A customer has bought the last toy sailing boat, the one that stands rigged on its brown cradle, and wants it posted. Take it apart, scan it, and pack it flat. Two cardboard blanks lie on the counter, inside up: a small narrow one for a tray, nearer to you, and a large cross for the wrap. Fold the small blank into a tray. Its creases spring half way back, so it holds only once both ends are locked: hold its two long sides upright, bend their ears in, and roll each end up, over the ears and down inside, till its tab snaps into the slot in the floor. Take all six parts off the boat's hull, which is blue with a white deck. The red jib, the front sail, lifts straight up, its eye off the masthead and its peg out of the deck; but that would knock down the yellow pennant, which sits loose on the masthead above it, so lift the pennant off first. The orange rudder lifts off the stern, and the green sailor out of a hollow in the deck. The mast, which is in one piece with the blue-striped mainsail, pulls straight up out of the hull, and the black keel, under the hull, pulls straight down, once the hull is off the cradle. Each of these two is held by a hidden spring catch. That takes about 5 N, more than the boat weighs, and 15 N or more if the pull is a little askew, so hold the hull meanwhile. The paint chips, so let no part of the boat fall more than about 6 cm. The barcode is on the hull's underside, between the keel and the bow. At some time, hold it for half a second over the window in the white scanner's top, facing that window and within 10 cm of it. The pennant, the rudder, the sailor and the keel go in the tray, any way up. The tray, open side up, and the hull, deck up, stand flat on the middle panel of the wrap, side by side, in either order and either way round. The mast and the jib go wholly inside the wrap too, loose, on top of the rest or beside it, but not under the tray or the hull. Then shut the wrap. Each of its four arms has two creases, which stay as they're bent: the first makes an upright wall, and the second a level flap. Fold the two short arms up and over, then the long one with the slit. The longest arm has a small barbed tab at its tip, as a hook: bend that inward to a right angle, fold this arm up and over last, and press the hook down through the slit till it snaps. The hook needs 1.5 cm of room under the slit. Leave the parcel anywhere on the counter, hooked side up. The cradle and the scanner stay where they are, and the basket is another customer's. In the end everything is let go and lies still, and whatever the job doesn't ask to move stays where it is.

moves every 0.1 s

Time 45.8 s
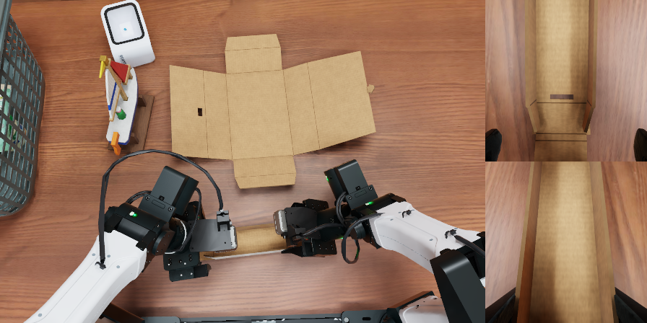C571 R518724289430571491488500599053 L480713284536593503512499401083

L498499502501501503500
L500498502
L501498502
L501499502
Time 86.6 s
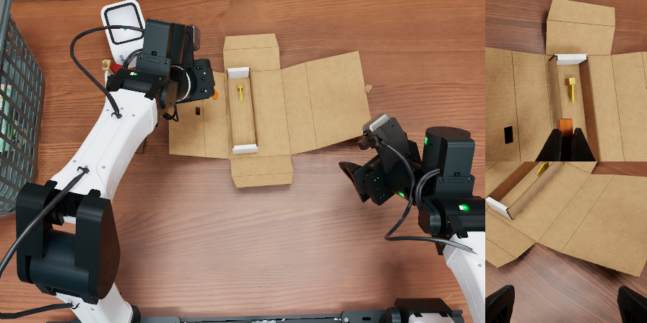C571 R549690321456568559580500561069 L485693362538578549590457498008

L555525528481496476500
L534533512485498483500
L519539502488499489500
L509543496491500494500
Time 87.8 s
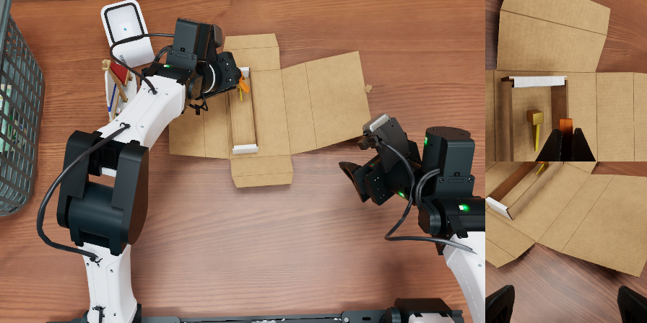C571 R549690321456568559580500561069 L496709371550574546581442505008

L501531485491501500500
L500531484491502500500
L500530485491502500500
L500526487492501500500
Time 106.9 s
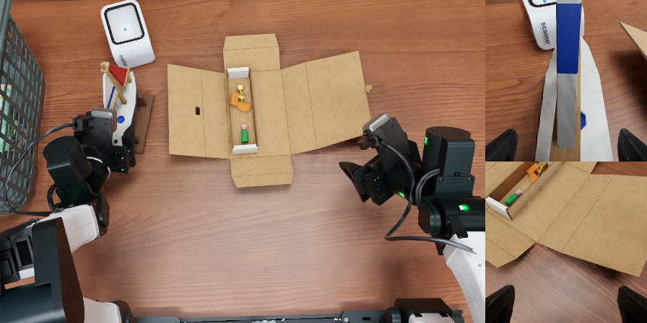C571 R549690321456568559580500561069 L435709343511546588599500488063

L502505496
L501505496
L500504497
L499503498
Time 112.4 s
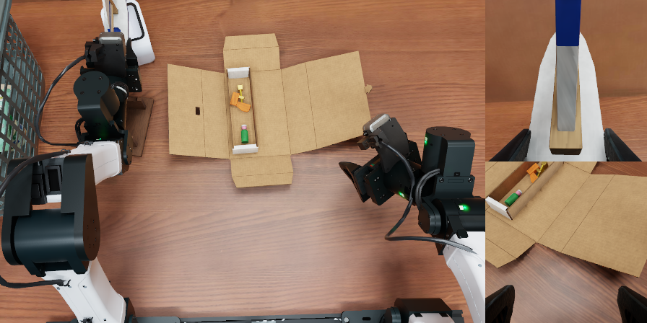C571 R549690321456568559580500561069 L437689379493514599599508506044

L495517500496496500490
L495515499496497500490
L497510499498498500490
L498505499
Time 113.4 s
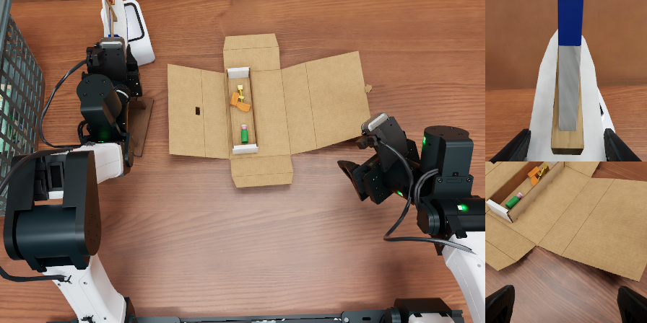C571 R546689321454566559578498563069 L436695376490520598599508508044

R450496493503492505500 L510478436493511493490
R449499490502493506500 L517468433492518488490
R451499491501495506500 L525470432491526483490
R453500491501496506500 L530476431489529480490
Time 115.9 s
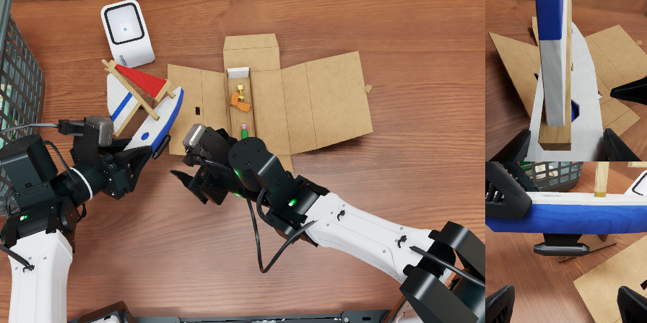C571 R472688319421542544549499587069 L455682322560543567579459455044

R494494501
R495495501
R497497501
hold
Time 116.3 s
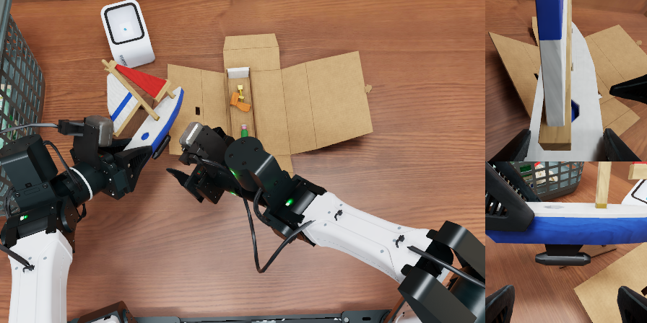C571 R471687320421541545549499587069 L455682322560543567579459455044

hold
hold
hold
R491504502500501501500
R483507505501502502500
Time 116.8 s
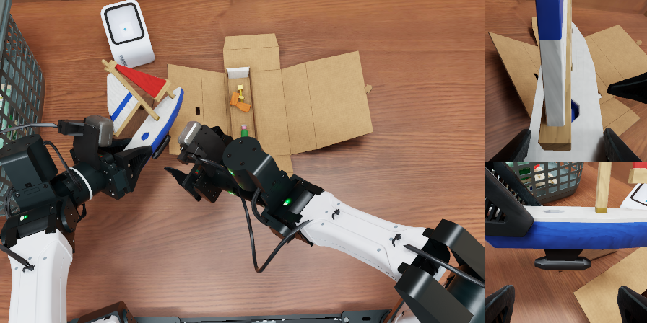C571 R469687320420539546550499587069 L455682322560543567579459455044

R482511507
R486512508
R489508510
R488505509
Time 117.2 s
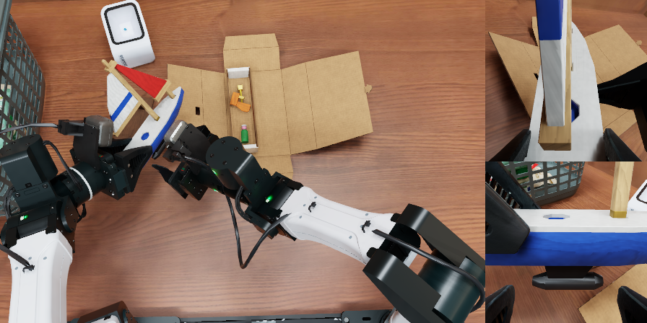C571 R463690323421539547551499586069 L455682322560543567579459455044

R488505508
R488507507
R493505505
R497503503
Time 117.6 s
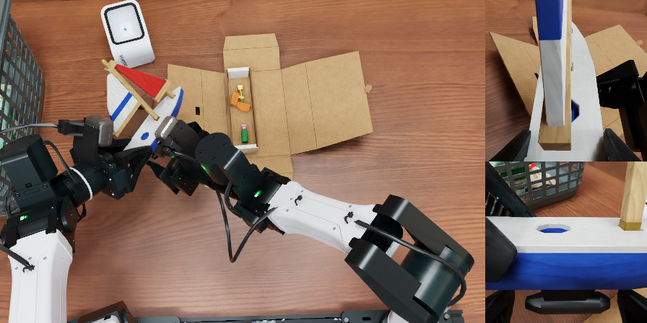C571 R459692325421539547551499586069 L455682322560543567579459455044

hold
hold
hold
R501502500
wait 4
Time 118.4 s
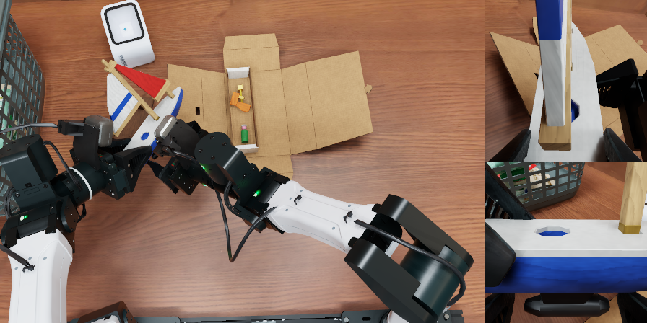C571 R459692325421539547551499586069 L455682322560543567580459455044

R501501500500500500472
R501501500500500500472
R501501500500500500486
R501501499500500500490
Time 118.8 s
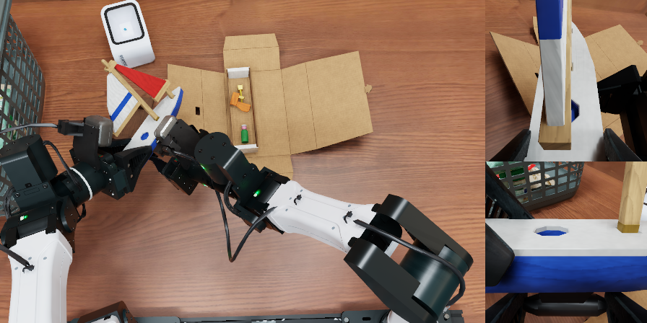C571 R459692325421539547551499586052 L455682322560543567580459455044

R501501499500500500490
R501501499500500500490
R502508498498500498490 L500496501502500500490
R504516497497500497490 L499493503503500501490
R506523497496500495490 L499490504504500501490
R508530495495500493490 L498486505506500501490
R509531495495500493490 L498486505506500501490
R509530495495500494490 L499487504505500501490
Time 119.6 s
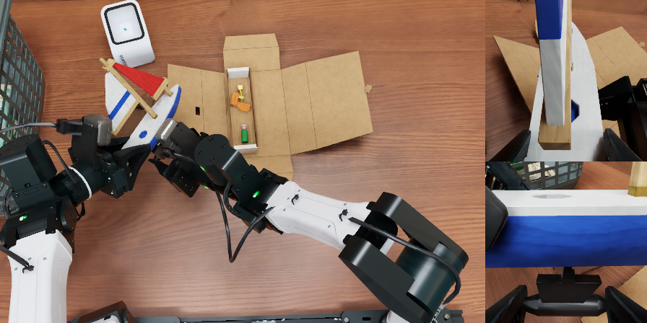C571 R460696325422543546551500586052 L454682322559543568580461455044

R508521496497500496490 L500489503504501500490
R506512497498500497490 L500490502503501500490
R505508498 L500491502503501500490
R504507498 L500491502503501500490
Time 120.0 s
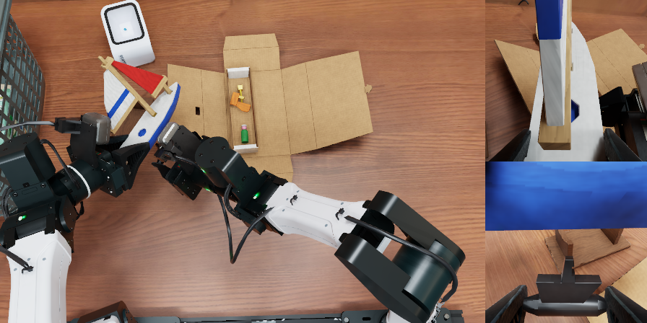C571 R461699324423544546551500586052 L454680323559542569580461455044

R505507498 L501493501
R505507498 L501495501
R504507498 L501496500
R503504499 L501498500
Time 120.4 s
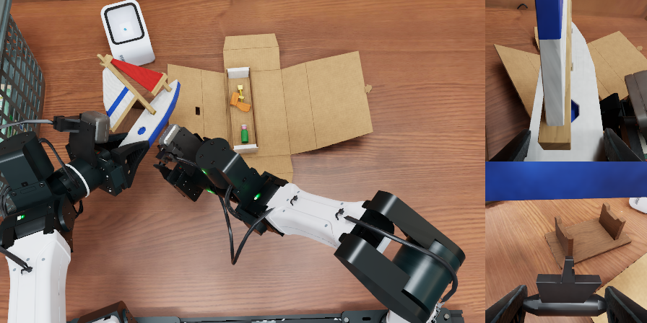C571 R461700324424546546551500586052 L454679323559541569580462454044

R501502499
hold
hold
hold
R515492493
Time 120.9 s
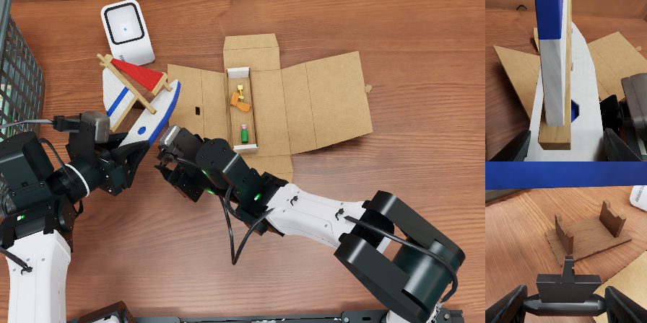C571 R462701323424547545551500586052 L454679323560541569580462453044

R530484486
R537479493499496494490
R535472509500491490490
R531478528500484482490 L498504498499496500490
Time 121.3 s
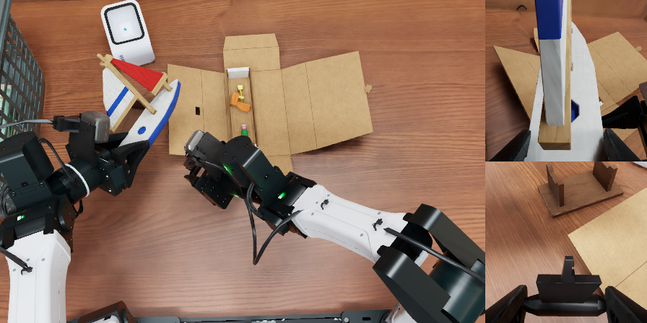C571 R478705320434565537550501587052 L454678323560540569580462453044

R523480539501478479490 L497507495499493500490
R517479546503472478490 L495514492497490499490
R517490546502470476490 L494525489492488498490
R520498546501469474490 L494528491490490498490
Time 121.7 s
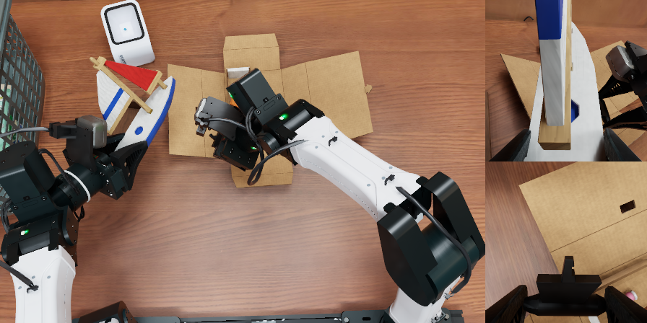C571 R489704332454587515531500595052 L454677322555538574583464457044

R521499549502468475490 L495523495492492499490
R522500552503469475490 L496519497494495499490
R526503553503470474490 L497519497494496499490
R521510545505476480490 L498519496494497500490
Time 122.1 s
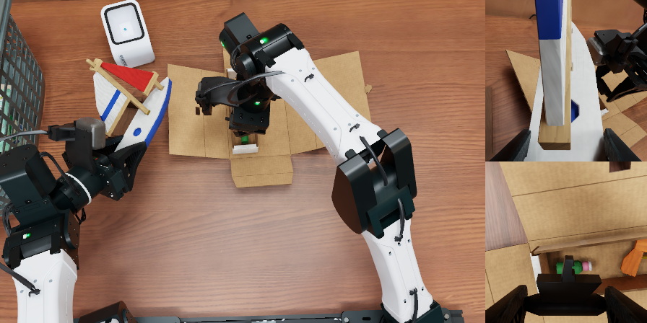C571 R498706344481598496503505600052 L453678322553539575584463460044

R515517538507481486490 L498519496494497500490
R510520523505488492490 L498515497495497500490
R505521515505492497490 L499510498497498500490
R503522509503496499490 L499506499
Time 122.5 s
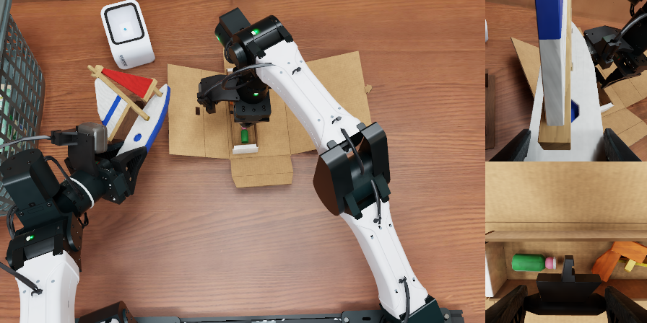C571 R500713351490599498492501600052 L453682321551541575585461464044

R505523504 L500503499
R504513504
R503507503
R503501504
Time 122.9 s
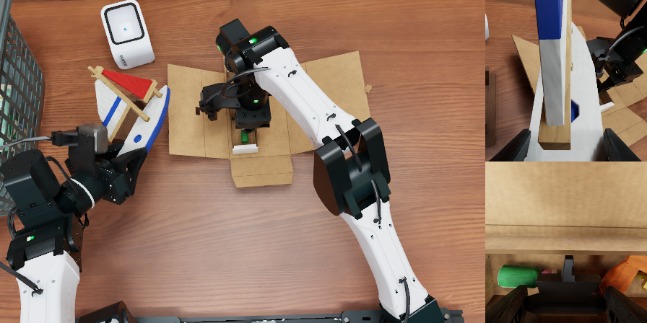C571 R500721351491600497491502600052 L453682321551542575585461464044

R503499504
R503499504
R503499504
R503499504
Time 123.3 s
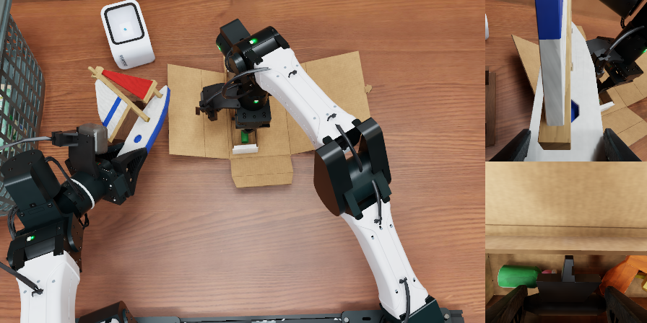C571 R500721351491600497490502600052 L453683320551542575585461464044

R502499504
R502499504
R502499503
R502499503
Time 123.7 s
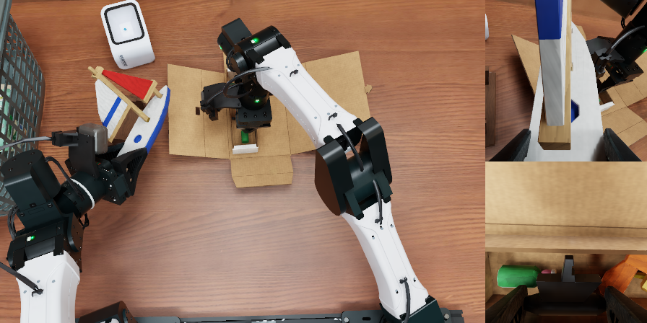C571 R500721351490599497490502599052 L453683320551542575585461464044

R501499502
R501499502
R501499502
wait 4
R500499501501500500514
R501499501501500500512
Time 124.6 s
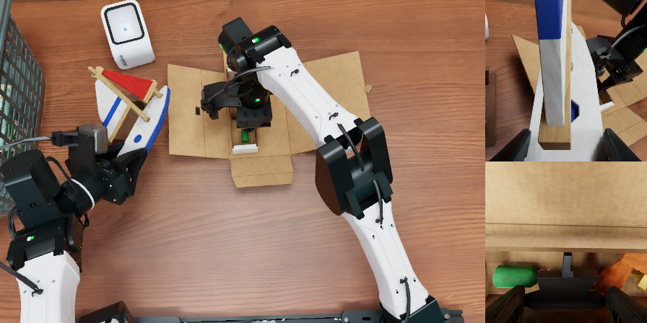C571 R500720352489599498490501599059 L453683320551542575585461464044

R501499499500500500507
R501500496
R501500496
R501500496
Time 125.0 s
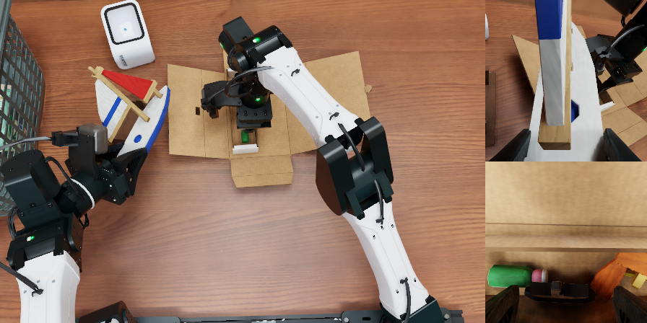C571 R500720352489599499490500600063 L453683320551542575585461464044

R499487499
R497474502
R494454500502501504500
R492448494504502508500
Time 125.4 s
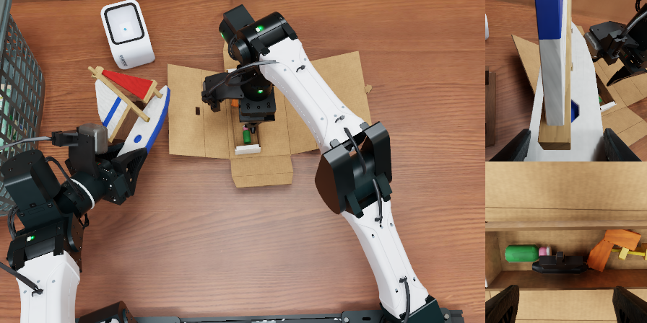C571 R503712352492600499490501600063 L453683320551542575585461464044

R482444482504507520500
R468429478506513533500
R456420473506518543495
R451422467502519547495
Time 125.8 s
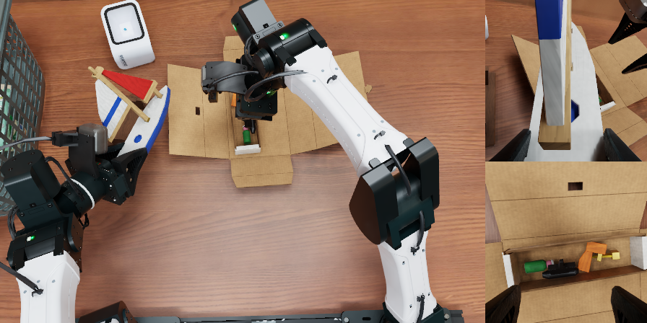C571 R498696349470595512500487599060 L453682320551542575585461464044

R449430462498519548495
R450436460495518548500
R450441458493515546500
R451444459492513543500
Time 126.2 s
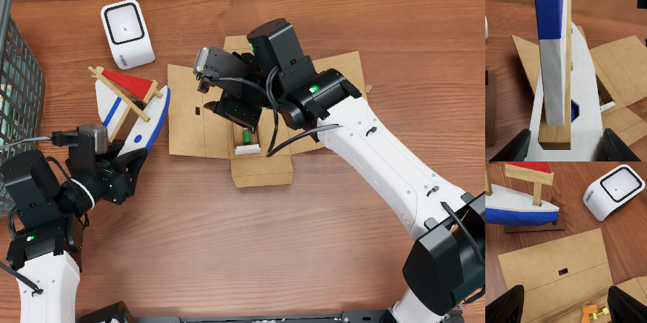C571 R483672343430562535531482593056 L453682320551542575585461464044

R455467471489509531500
R457489483487505520500
R460508496489503511500
R460519504491501506500
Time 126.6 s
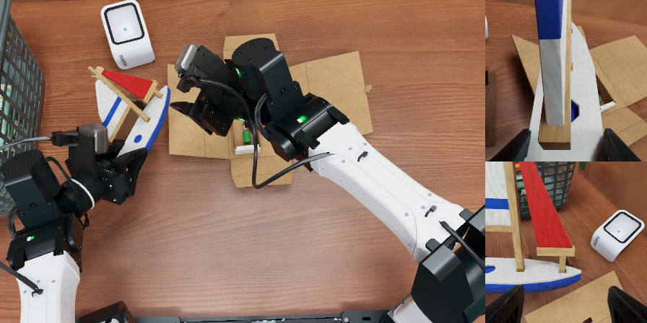C571 R472666339420547538540493592056 L453682320551542575585461464044

R466521505492500502500
R471509504495499503500
R477492501499499505500
R480486499500498505500
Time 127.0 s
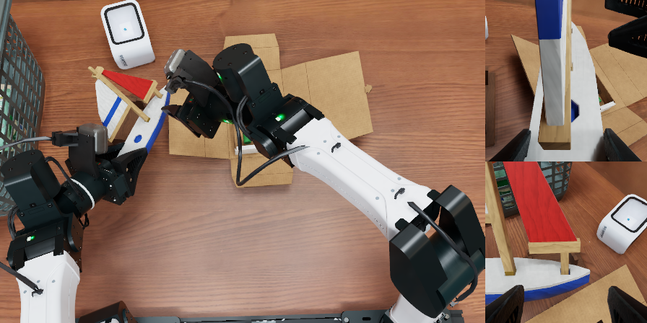C571 R468673341422550537542497591056 L453682320551542575585461464044

R482488497500498504500
R483490497500497504500
R484492496499497504500
R484492496499497504500
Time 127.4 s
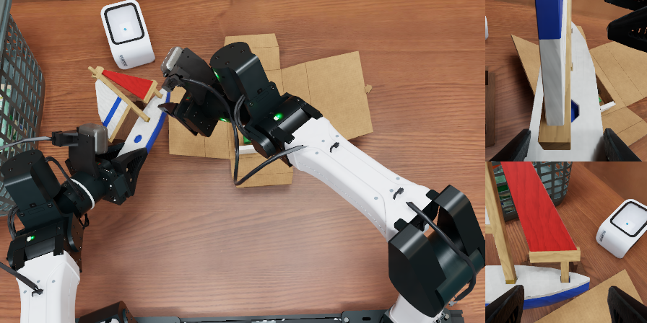C571 R466672341422549538542497591056 L453682320551542575585461464044

R487494496499497503500
R491496497499497502500
R495497498
R498499498
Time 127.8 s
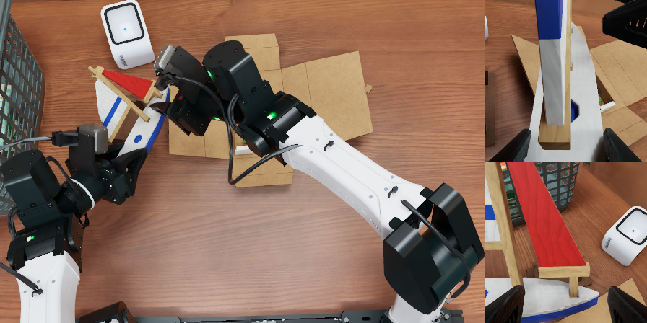C571 R464671341420548536540499591056 L453682320551542575585461464044

hold
hold
hold
hold
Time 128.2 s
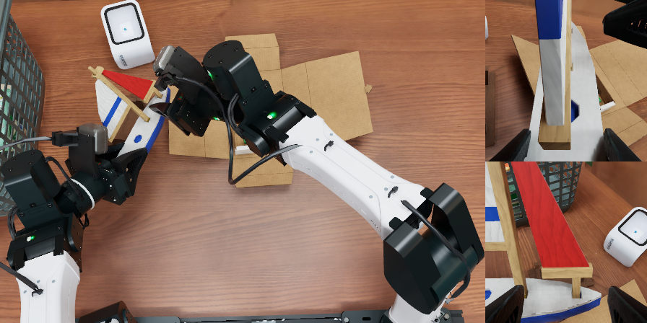C571 R463670340419548535540499592056 L453682320551542575585461464044

hold
R497502502
R494504503500500501500
R491505504
R490506505
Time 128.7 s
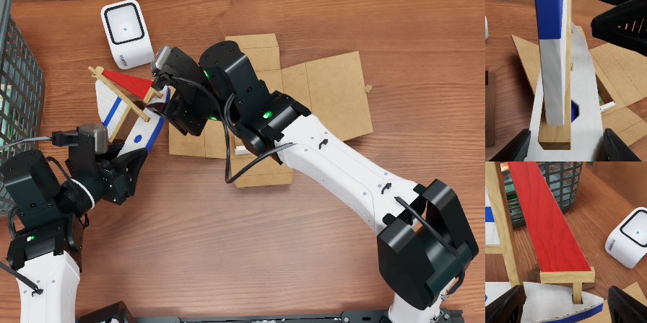C571 R461672341419548535539500592056 L453682320551542575585461464044

R490504505500499501500
R490502506
R490502506500499502500
R490502505
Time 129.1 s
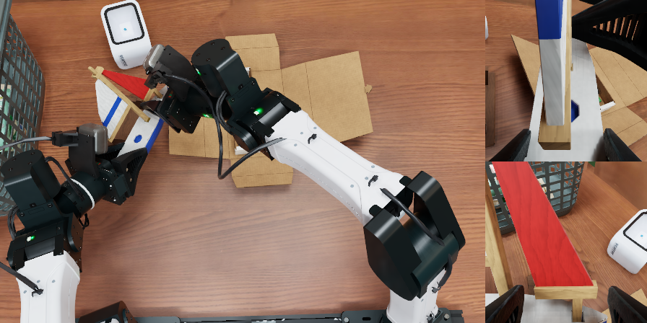C571 R458674343418547534538500592056 L453682320551542575585461464044

R493502503
R496500501
R498498501
R498497501
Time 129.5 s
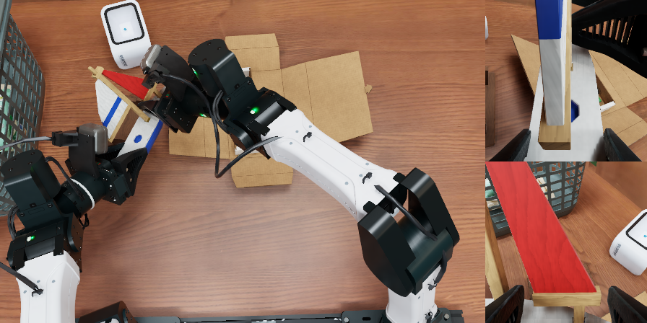C571 R457675343418547533538501592056 L453682320551542575585461464044

R499497501
R499498501
hold
hold
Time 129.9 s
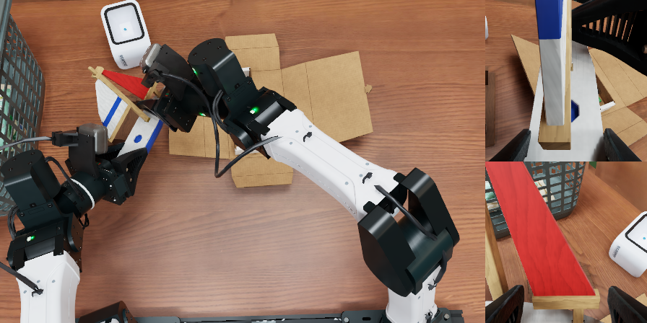C571 R457674344418546534538500592056 L453682320551542575585461464044

hold
hold
R500500500500500501481
R500500500500500501481
R500501499500500500491
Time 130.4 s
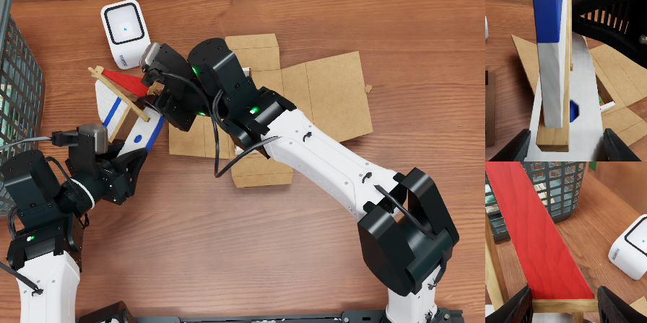C571 R457674344417545534538500592042 L453682320551542575585461464044

R501503499
R501502499
R501502499
R499497500500500499506
R497491501
R495485502
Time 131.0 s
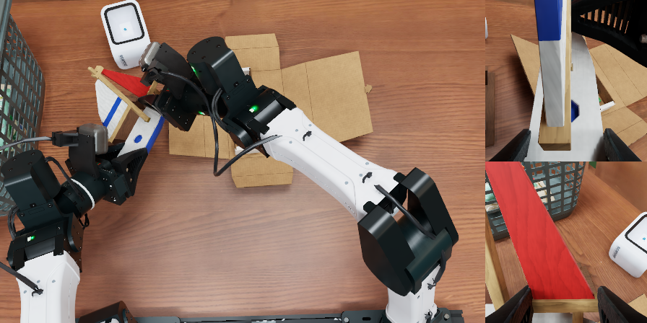C571 R457673344418547533538501592042 L453682320551542575585461464044

R492480503
R492478504
R492479504
R496487504
